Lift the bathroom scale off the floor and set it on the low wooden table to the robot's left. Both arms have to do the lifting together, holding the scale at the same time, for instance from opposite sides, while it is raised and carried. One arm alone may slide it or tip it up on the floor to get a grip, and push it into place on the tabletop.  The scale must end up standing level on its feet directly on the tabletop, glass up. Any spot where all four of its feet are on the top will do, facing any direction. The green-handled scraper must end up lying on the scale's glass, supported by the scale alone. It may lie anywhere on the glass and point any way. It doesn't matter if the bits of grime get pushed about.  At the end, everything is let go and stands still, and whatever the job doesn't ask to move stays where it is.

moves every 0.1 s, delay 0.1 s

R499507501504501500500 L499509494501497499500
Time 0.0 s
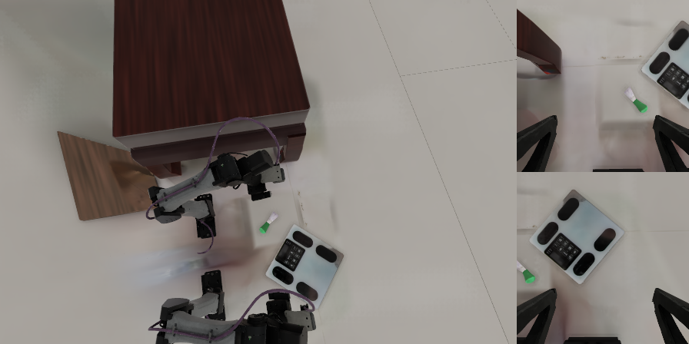C573 R523724204547588508514501401090 L508723309548587506513500401090

R499514502507502501500 L498518488501493498500
R498521504512503501500 L496527480502489497500
R498521505515504500500 L497525478503485494500
R499515506515504498500 L499518484503484492500
R500514508516504497491 L501518487503481492493
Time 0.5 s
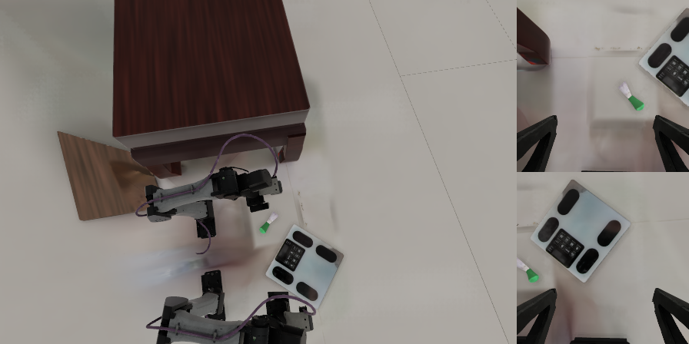C573 R521734203542589515509512401089 L505735299547588510517502402090

R501515510517504497491 L501521487503479491493
R500518510518504497495 L500525483503479492500
R500519510519504498493 L498525483503478491495
R501518510519504497493 L499523485504476490495
R501517510519504497500 L499523485504476490500
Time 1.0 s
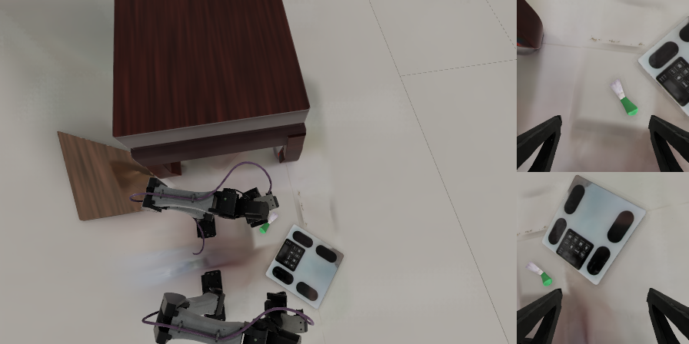C573 R520743205543586527502528404077 L503747289547586519531504405081

R501516511519504497492 L498524486504475490495
R501516511519504497492 L499526486504475490495
R502516510519504497500 L498528485504475491500
R502516510519504497493 L497528485504476490500
R502516510519504496493 L497528485504476490500
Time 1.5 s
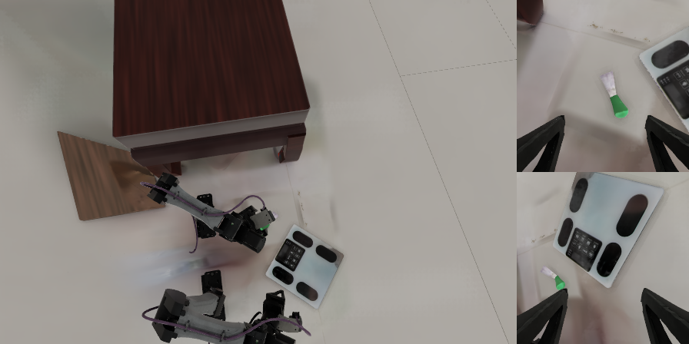C573 R518756206544580542493549413065 L501761277547582533551506414075

R502516510519504496500 L497528486504477490500
R502517509520504497495 L497530487504477490495
R503516509520504497495 L497531487504478490495
R503517508520504497500 L496531488504479490500
R502518509520504498500 L500533493504479490500
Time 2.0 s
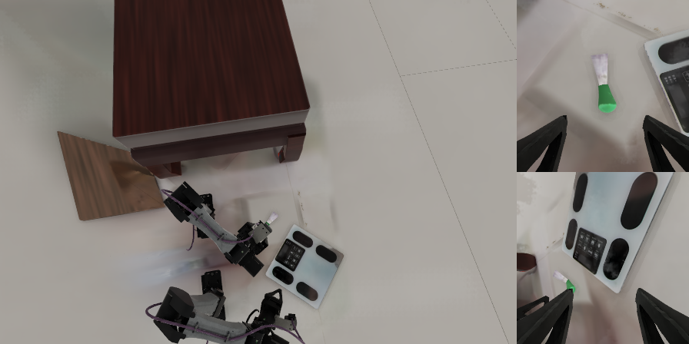C573 R517767208547570554487566426058 L500776268542578546569505428071

R503518508520504497500 L504534498504480490500
R504516507519504497500 L508531500504481490500
R503520507521505497500 L507516500503487491500
R504522507523505497500 L506503501502493492500
R504515506519504496500 L504493502502497494500
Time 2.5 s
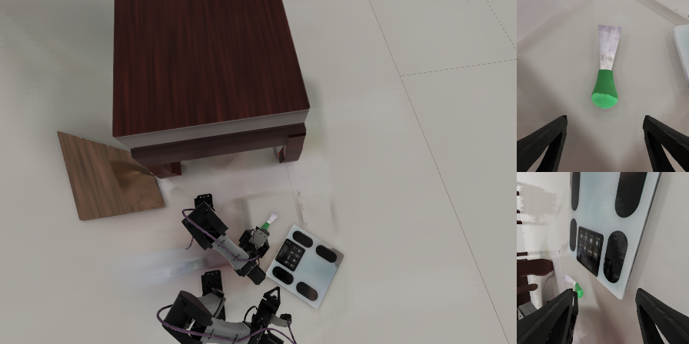C573 R515779210550558564479580444058 L500789266537575555582502443071

R505511504517503495500 L502492504504499496500
R507506503515503494500 L501492505505499498500
R505509503515503495500 L500492505505500498500
R503508504514503497500 L499493505505500500500
R504505503512503496500 L497496506505500501500
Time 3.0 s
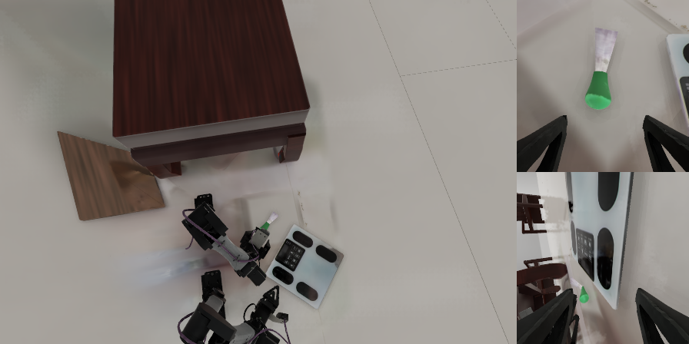C573 R516787211554548569476588458058 L502788265539573556583498444071

R504502502511502496500 L498497505503500501500
R503501502510502496500 L498499503
R502501502510501497500 L499500501
R501499502508501498500 L499501501
R501499502508501498500
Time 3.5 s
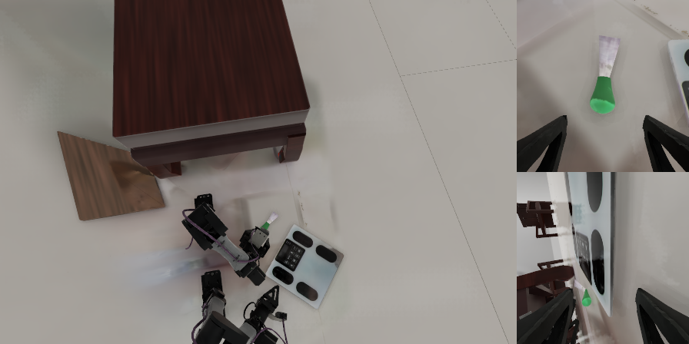C573 R516791211556541572476591467058 L501787267539571558583500444071

R501499502509501498500
R500499503508501499500
R499497503507500499500
R498497503505500500500
R498497503505500500500
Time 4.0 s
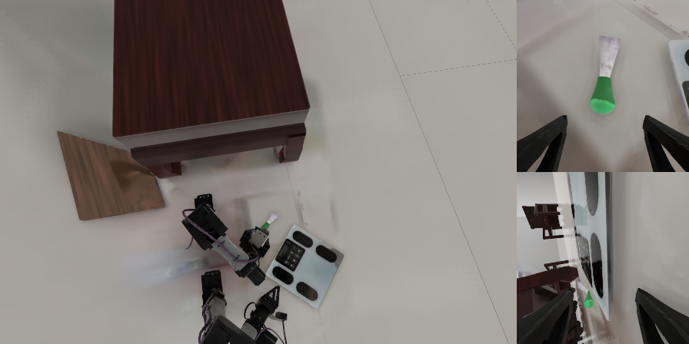C573 R517792211558537572478593470058 L501787267539571558583500444071

R498497503505500500500
R498497503504500500500
R498497503504500500500
R498497502503500500500
R499498501
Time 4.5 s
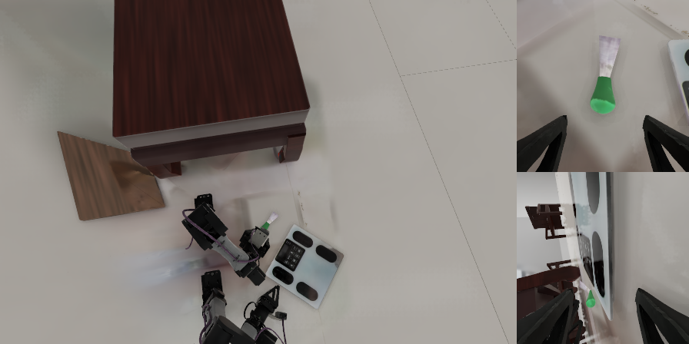C573 R517791211558535573478594473058 L501787267539571558583500444071

hold
hold
hold
hold
R499508500 L503504504500502501500
R498516500 L506508509
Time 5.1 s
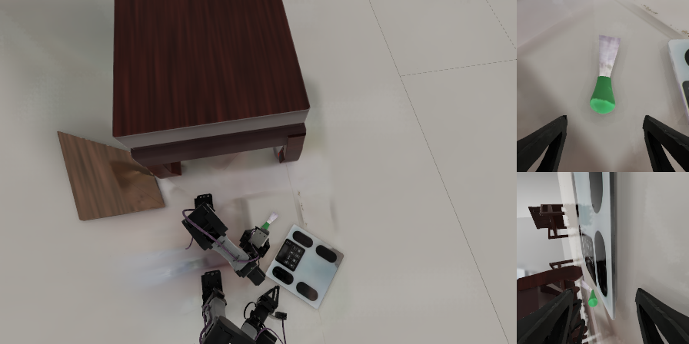C573 R517791212558534574478594474058 L501787267539572558583500444071

R499514501 L512515517500504501500
R501512502497500501500 L518519523500506499500
R503512505494500502500 L519519518499506498500
R506512508494500504500 L520515508499506496500
R508512511494500504500 L520508498498505495500
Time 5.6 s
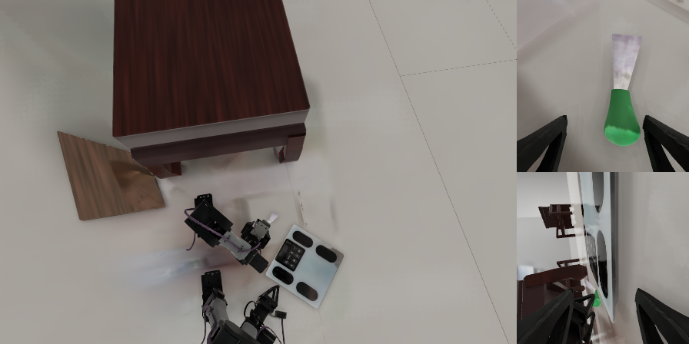C573 R517791213559528575482596479057 L502795276537573558581505442071

R510512512494502505500 L516507497499503496500
R511510511494503505500 L510508500500502497460
R513508510494504505500 L506507501501501498460
R512505505495505505500 L505505501501501498463
R510503501495505505500 L504505501501500499480
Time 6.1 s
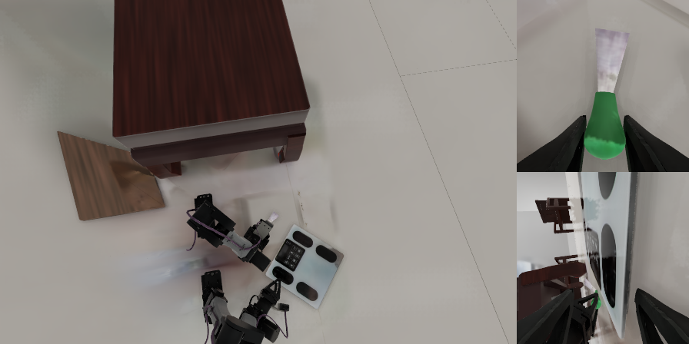C573 R520792220556529577482596477056 L506798275542572555579500439034

R508493499496505503500 L503504501501500500481
R507483499496503502500 L502504501501500500482
R508473501497501499500 L501503500500500501482
R509464502499499495500 L501502500
R512470504499498493500 L501502500
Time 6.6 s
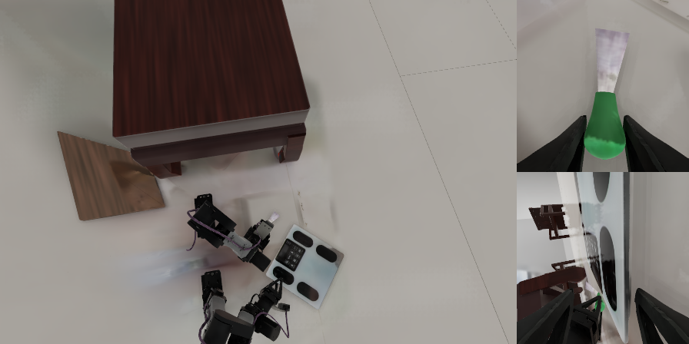C573 R520787220558534574476594476057 L507798275543571555579500439034

R516476504499498492500 L501502500
R526482509498500492500 L501502500
R536483512497501490500 L501502500
R547480516495503487500
R556477515495505484500
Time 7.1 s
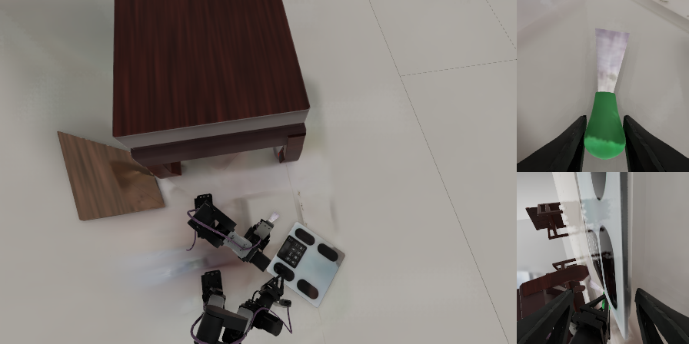C573 R521788226554537576469592477057 L507798275543571556579500439034

R564470514495507480500
R571465513496509477500
R561462506496508476500
R561460508497508476500
R561460511498508477500
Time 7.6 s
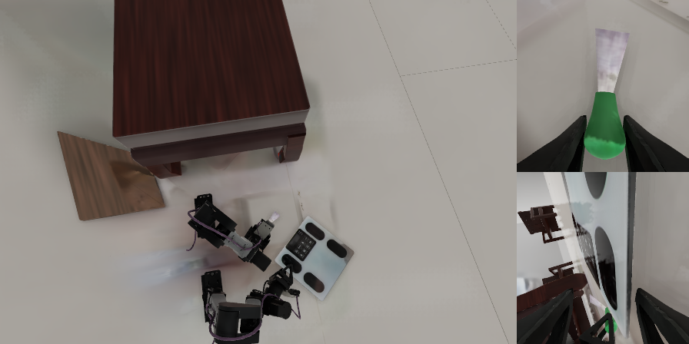C573 R532789233555540573466591476057 L507798275543571556579501439034

R567461517498508478500 L499502499
R558459513499507477500
R560456511499508476500
R561456513500509477500
R567456518500509477500
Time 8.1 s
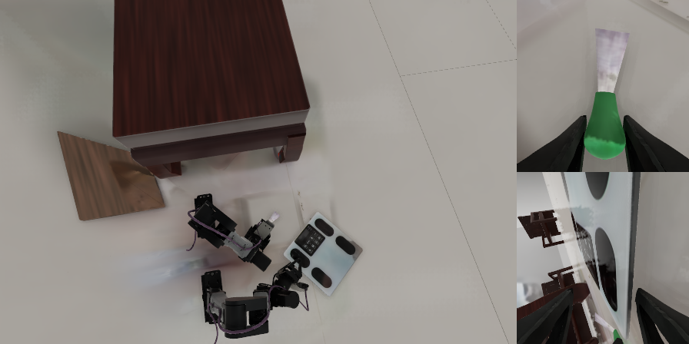C573 R542791239557542571464590475058 L507798275543571556579501439034

R559454514500508477500
R559453513501508477500
R561455514501509478500
R567459518501509478500 L499502499
R559457513501508477500
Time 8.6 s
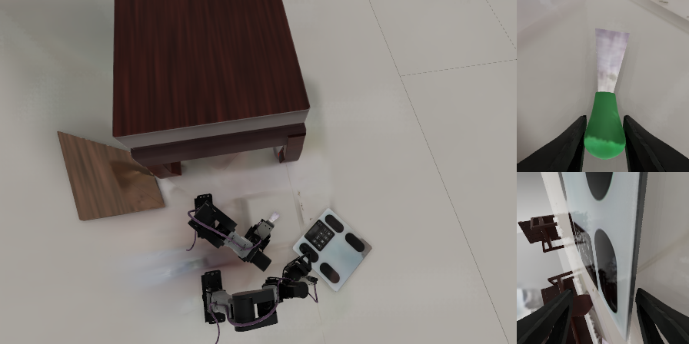C573 R553791245559542569464590475058 L507798275543571556579501439034

R558457513502509478500
R558459514502510480500
R565460519502510480500
R562460516501510480500
R554461511501510482500
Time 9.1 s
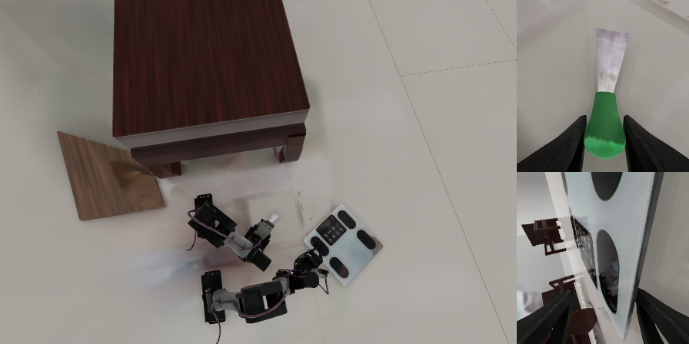C573 R567792254562540568468591476057 L507798275543571556579501439034

R537476502501509486500
R526491497500509490500
R522493495499508490500
R518499493499508492500 L500495499499501500490
R515505491498508494500 L501488499499503500490
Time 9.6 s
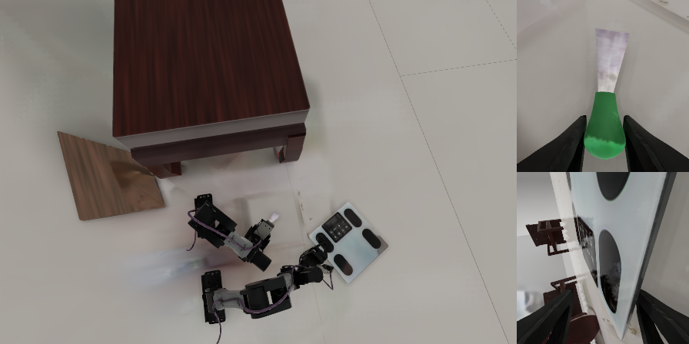C573 R570791256563537568470593477057 L507798275543571556579501439034

R513507488498508495500 L509475498499507500490
R510510485497508496500 L518463497499510500490
R509510485497509497500 L518464498500509498490
R505511481496509498500 L527465496501510498490
R502511478496509499500 L532469496502512499490
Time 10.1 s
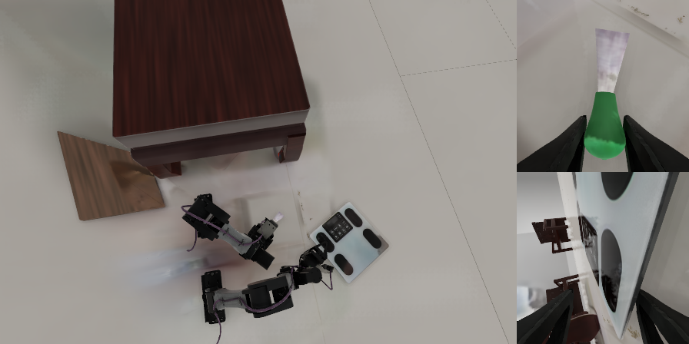C573 R570791256564533569474594479057 L512791275546573551574501433034

R499512474496509500500 L539467496501513498490
R500512476496508500500 L533471495500511497490
R498509476495508501500 L536472492500512495490
R496506476495507502500 L542473491499512495490
R493503476495507502500 L549472491499513495490
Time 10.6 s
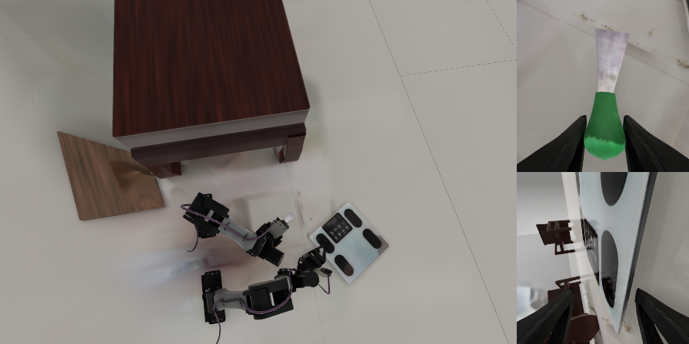C573 R569791251567531567476595480057 L522785274549574546565505424034

R495502481495506502500 L542476492499510494490
R502492483496507502500 L541482491500512495490
R509481483496508501500 L542486491500512496490
R514471480496510500500 L551484491500513496490
R515471483497509498500 L543482491499510494490
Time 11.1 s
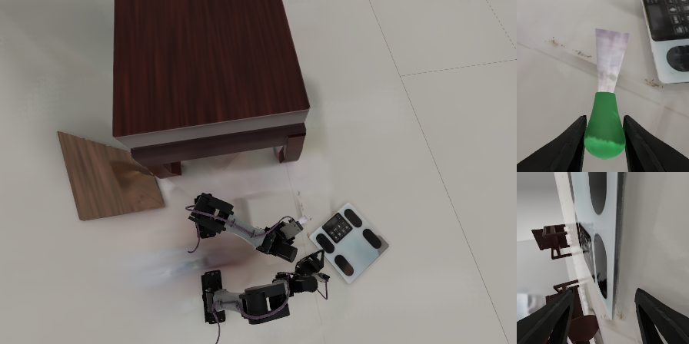C573 R567790246567537564469593479057 L537783273553575539555504416034

R520470481497509496500 L543482490499511494490
R525472478498510496500 L544483490499512494490
R531467473498511495500 L553484490499513494490
R529466478498510493500 L543483491499510493490
R530466477498509493500 L544484490499511493490
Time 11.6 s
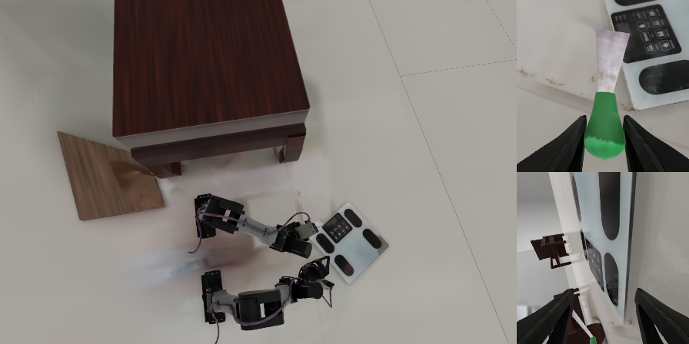C573 R572785239571539559466592480057 L552782271558576531544504410034

R530469476498509494500 L546484489499512494490
R534469471498510494500 L555485490499513493490
R528471476498509494500 L544484492499510493490
R528476476498508494500 L542485491499510493490
R529482475498508495500 L545487489499511493490
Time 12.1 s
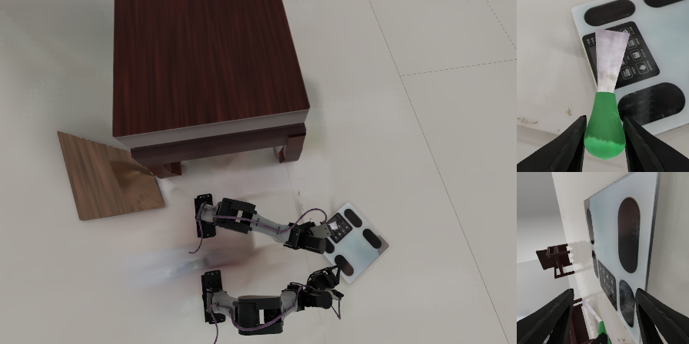C573 R579780231575538554465592482057 L565783269560576524533503406034

R533483472498509494500 L551488489499512493490
R528488475498508495500 L542488492499510493490
R521500482498507497500 L535489493499509493490
R516507487498507498500 L530489492499508493490
R515507489498507497500 L531489492499507493490
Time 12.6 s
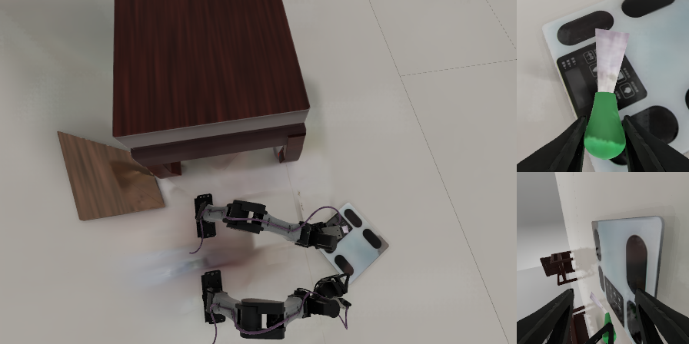C573 R586779224579537549466593484057 L577786268562577516522503403034

R516503488498507496500 L529489493499506492490
R517496488498507494500 L526487494498505492490
R519492488497507492500 L523486495498504492490
R519490488497507492500 L523484494498504492490
R518491489497507492500 L523483494499504492490
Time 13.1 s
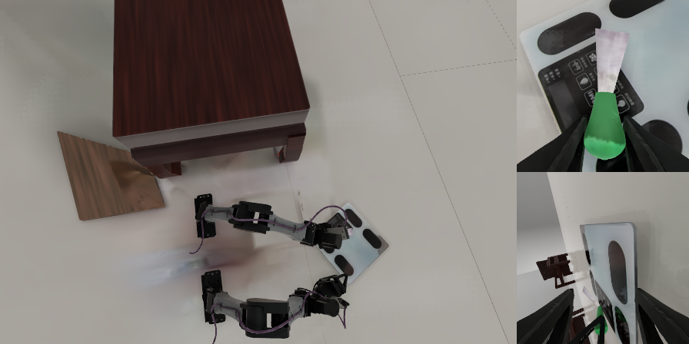C573 R586785223578540548462591485057 L582789267562577512516502401034

R518491489498506492500 L522484494499503492490
R517492488498506492500 L521485495499503492490
R516490489498506493500 L517484496499502492490
R515487491498506493500 L516483497499501492490
R515485492498505492500 L515480497499500492490
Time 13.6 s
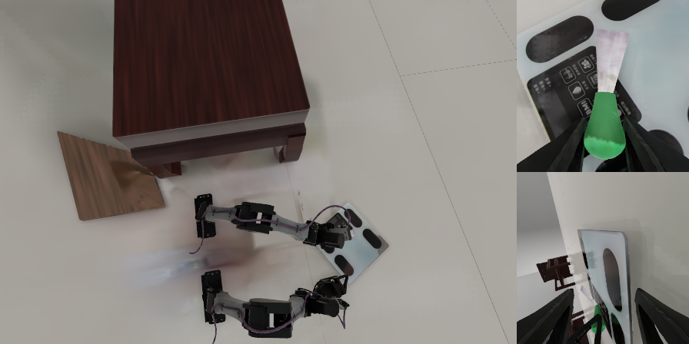C573 R587787222579540547462591485057 L585791266563577509512502401034

R515485493498505492500 L515480497499500491490
R515485493498505492500 L514480497499500492490
R514486493498505493500 L514480497499500492490
R512488494498504494500 L512482497499500493490
R507492496498503496500 L510485498499500494490
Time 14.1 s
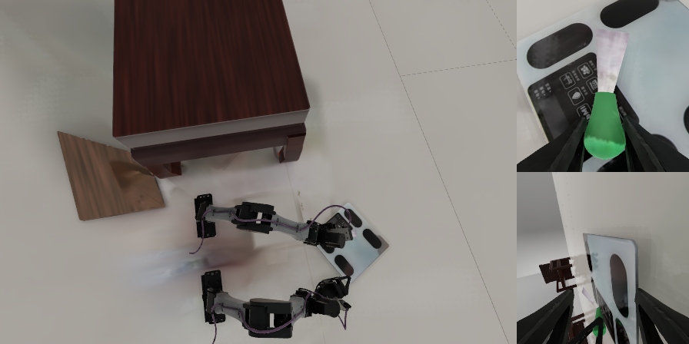C573 R590784220582537544466593485057 L588788265566575509512501401034

R503497498 L505490499499500496490
L502494499
L501495500
L499496500
L499497500
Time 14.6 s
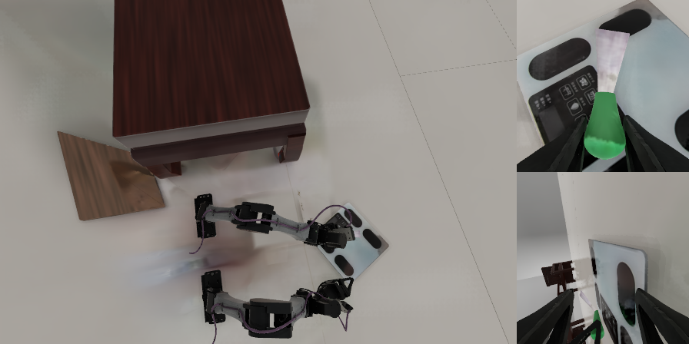C573 R591783219584536542468593485057 L589787265568573508512500401034

L499497500
L499497500
L499497500
L499497500
L499497500
L499497500
L499497500
L499498500
L499498500
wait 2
L499502500
L499502500
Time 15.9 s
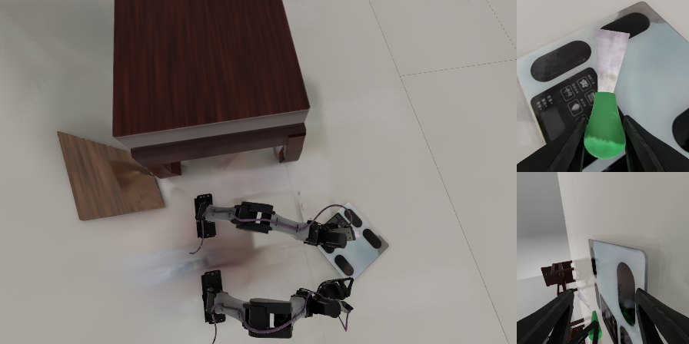C573 R591783219584536542468593484057 L589786265568573508512500401034

L499502500
hold
R492500500500503501500 L499508500
R485500500500506500500 L500513500
R480511500501511500500 L500516500
R483513501501515497500 L502518499
R493502501501513493500 L502517499
R501496499502509493500 L502518499
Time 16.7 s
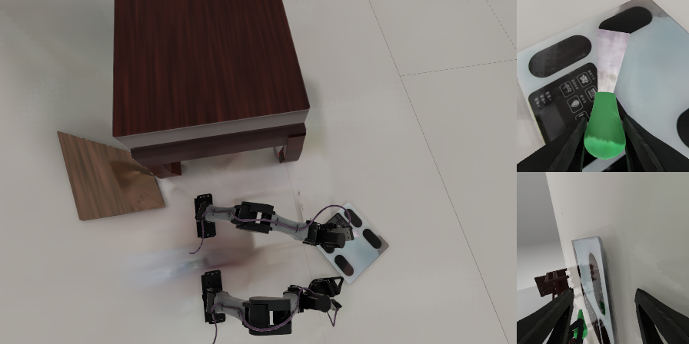C573 R583792220586540533462592486057 L589788265569572508512500401034

R504495496502506495500 L501520500
R503496496502505497500 L501521500500500502518
R502496497502503498500 L500522500500500502518
R501498498502503499500 L500522500501500502514
R500498499 L499522500
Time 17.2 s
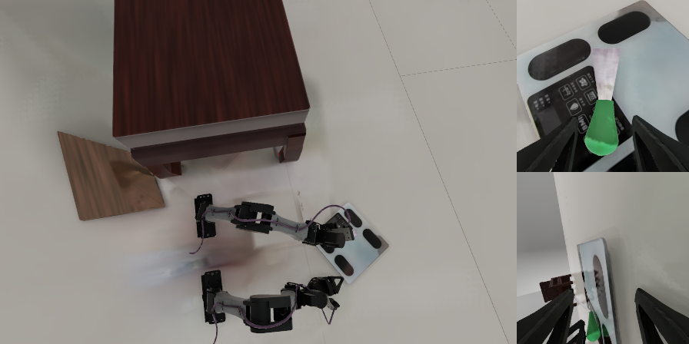C573 R584791219588537529465593488057 L589787265570571507512499401050

L495515500501500503500
L491507499501500504500
L491501500497498503500
L494493500493496501500
L497482501486494498500
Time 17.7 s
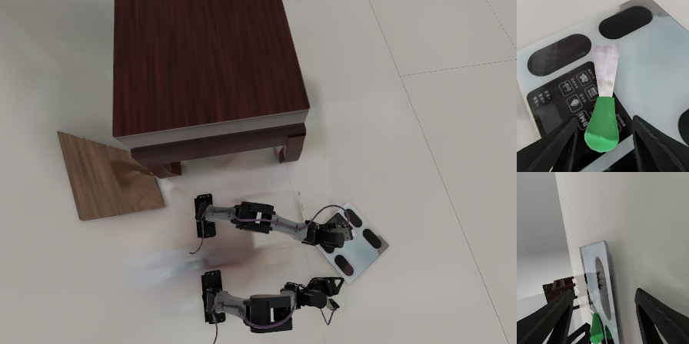C573 R584790219589536528465593490057 L588788265569572507512499401050

L499477503481492497500
L499477509478490497500
L499479512476489497500
L499484514476489497500
L499488516475490497500
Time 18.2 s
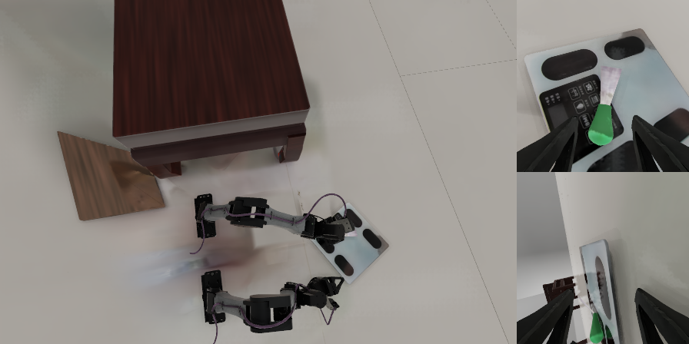C573 R584790219589536528465593490057 L588777269573569499523474406050

L502491518475490496500
L503493520474490495500
L505496521474490494500
L505498521474491493500
L506501520475491492505
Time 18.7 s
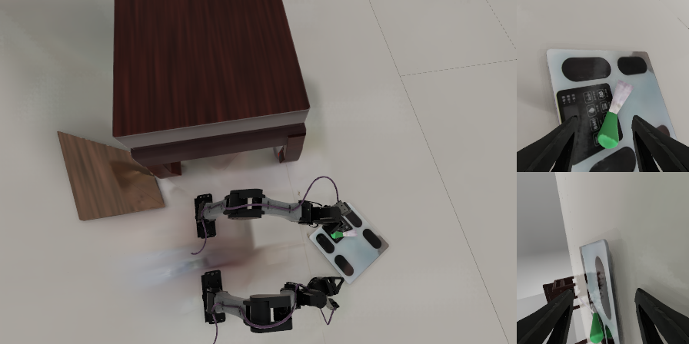C573 R584790219589536528465593490057 L587775280576565491535448422050

L507501519475491492505
L508503518475491491500
L508505517475492491500
L507512517475492492500
L507519516474492493500
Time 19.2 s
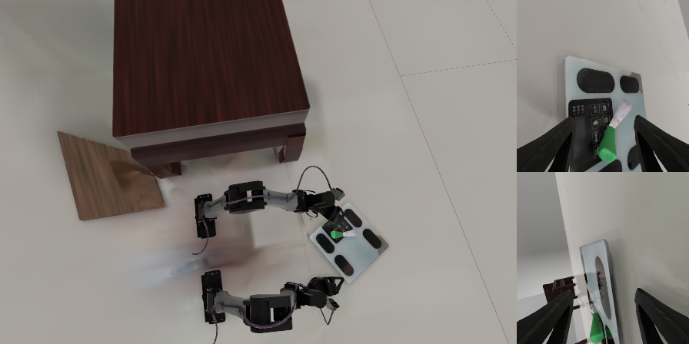C573 R584790219589536528465593490057 L588775289582555485538428442055

L507528514474492494500
L505537511475492496500
L503535506481495498500
L503531503483495498500
L503526502484496497500
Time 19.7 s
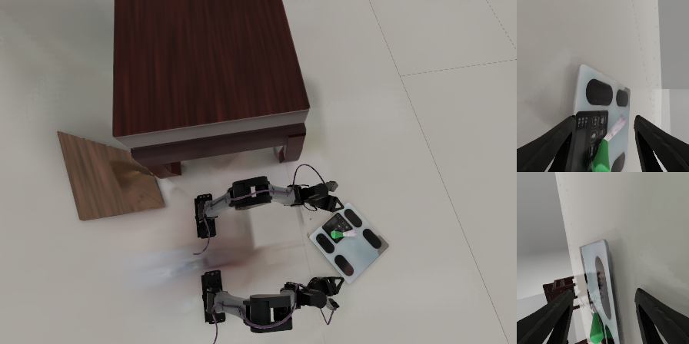C573 R584790219589536528465593490057 L590781296588544482538413470055

L503527502485496497500
L501531503487496499500
L500531502488496500500
L499529500489497500500
L499528500490497500500
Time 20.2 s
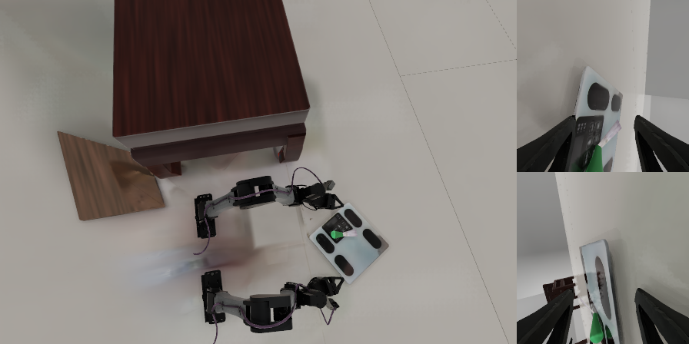C573 R584790219589536528465593490057 L591783297591537481535408484055

L499527500492498501500
L499527500493499501500
L498527500494499502500
L498527500495499502500
L497527499496500503500
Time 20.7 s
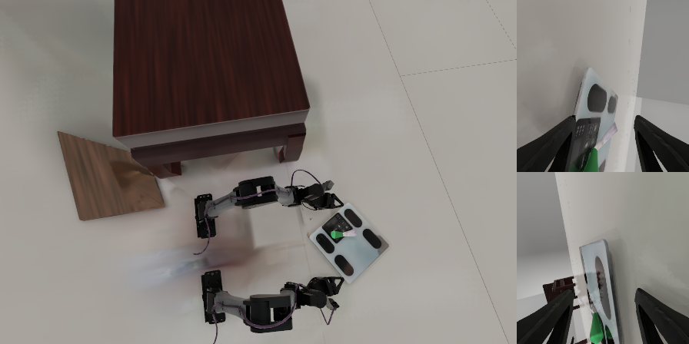C573 R584791219589536528465593490057 L591785297592534481533406491055

L497526499497500503500
L496525499497500503500
L496526499498500504500
L496527499498500504500
L496524499498500504500
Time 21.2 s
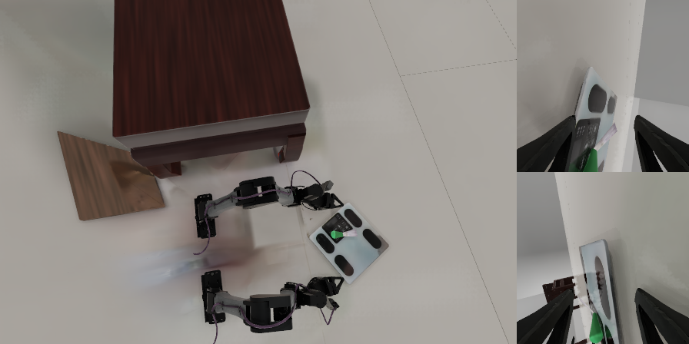C573 R584791219589536528465593490057 L591787297592534481533406493055

L498515499
L500503500
L501496500
L502496500
L501497501
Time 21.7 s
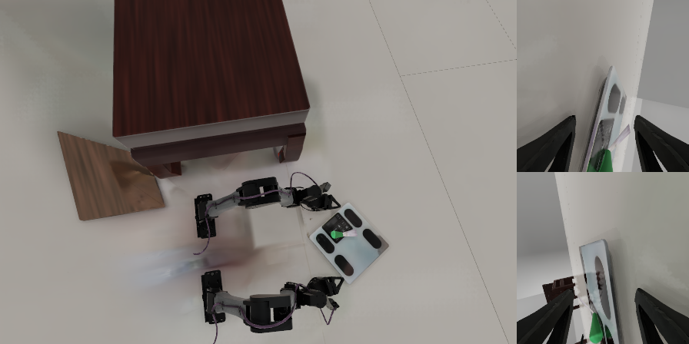C573 R584791219589536528465593490057 L590792297591536480536407494055

L501497501
L501498500
L501498500
L501498500
L501498500
L501498500
L501498500
L501498500
L501498500
L501498500
L501498500
L501498500
L501498500
R500513501 L501512500
R500526501 L501527499
R502524503 L501527498
R502520504 L500525496
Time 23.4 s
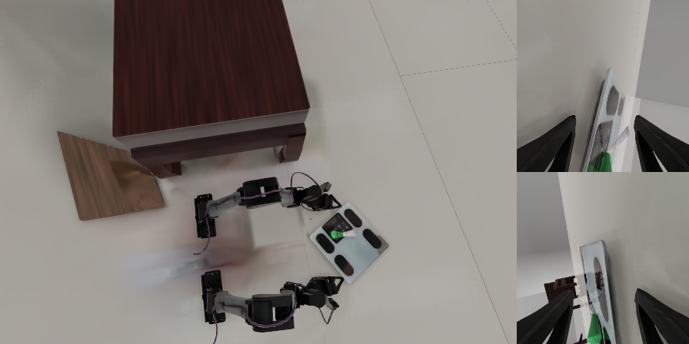C573 R585791219591531529471595490056 L592792297593532480532405494055

R502521506500500506500 L499523491500500504500
R504521508500501507500 L501523489500500505500
R507520510500501507500 L504522486500500506500
R509519511500501508500 L505520482499500506500
R509516510500501508500 L505516481499500507500
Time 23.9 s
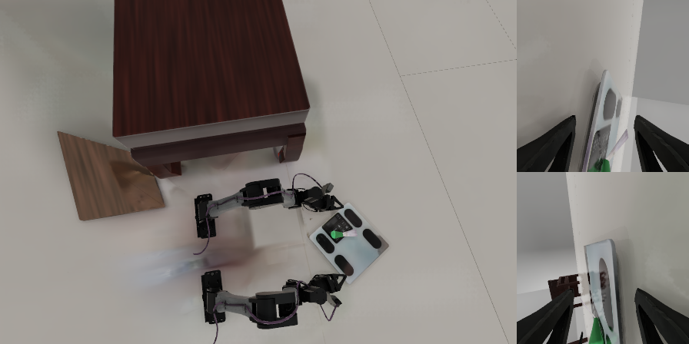C573 R589791223591529530473596489056 L595792294593531480530405493055

R510512509500502508500 L505512482499499507500
R509510509500502508500 L506509485499499506500
R509508508500502507500 L505507488500498505500
R507507506501502506500 L504506488500499504500
R506506508501501505500 L503505486500500503500
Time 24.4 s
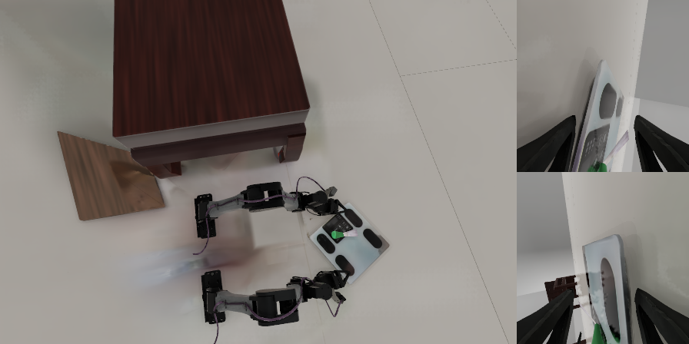C573 R593791225590533528469594488056 L598792292592534482533406493055

R505505509501500505500 L503504484499501503500
R503504508501500504483 L501503485499502502486
R500502508501499504483 L499501485499502502486
R498499507502499502472 L498499485499503501474
R498494506502499500481 L497495486499503499481
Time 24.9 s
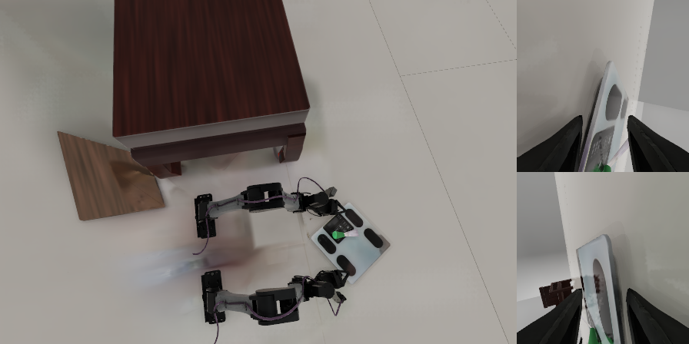C573 R593794224589538526464592488032 L597794292591539484538408494033

R497491506503499498467 L496492487499503497468
R497487505503498497477 L496488487499504496477
R497488505502498497485 L498486487499504496489
R497488505502498497485 L498487488498504497489
R498488505502498498485 L498488487498504497489
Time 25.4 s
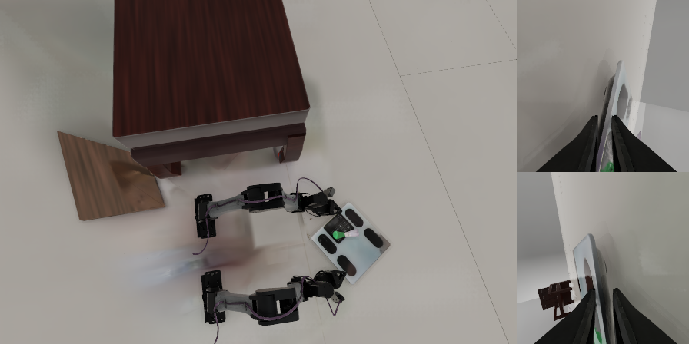C573 R592795224589538525464592488015 L596796292591539484538408493013

R498489506502498498490 L498487487498503498490
R498489506502498498490 L499487488498503498490
R498489506502498498490 L499488488498503498490
R499489505502498498490 L499488488498503498490
R500490505502498499490 L500488489498503498490
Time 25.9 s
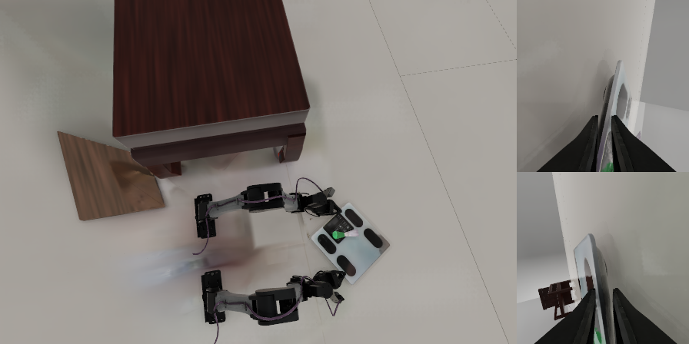C573 R591795224589538525464593488015 L596795292591538484537408492012

R501490505502498499490 L501489489498503498490
R502491506502498498490 L502490490498503498490
R502492506502498498490 L502491490498503498490
R502493505502498498490 L502492490498503498490
R502493505502498498490 L502492491498503498490
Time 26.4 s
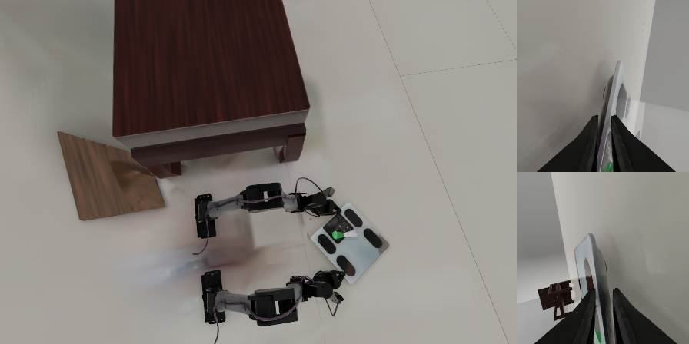C573 R591794224589539525463592489015 L595794292591538484537408492012

R502493505501498498490 L502492491498503498490
R502493505501498498490 L502493491498503498490
R502493505501498498490 L502493491498502498490
R502494505501498498490 L502494491498503498490
R502487502502498494490 L501485496497503495490
R501481500504498490490 L501476500497503491490
R501476501505498485490 L501471500496503486490
R501470502506498481490 L502468500495503481490
R502465504507498476490 L502466502494502477492
R502461506508498472490 L502461503494502472493
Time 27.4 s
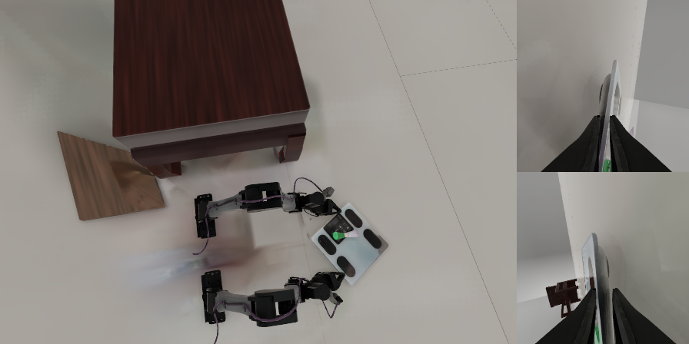C573 R590790223592530526470595494014 L594789291594529482528404495007

R497452508508498470490 L497453506495501471495
R492444511507497470490 L492448509495500472500
R483428513506497473490 L483434512495500476500
R478412517505497476490 L477418515496499478500
R484416516504497478490 L483421514497500480497
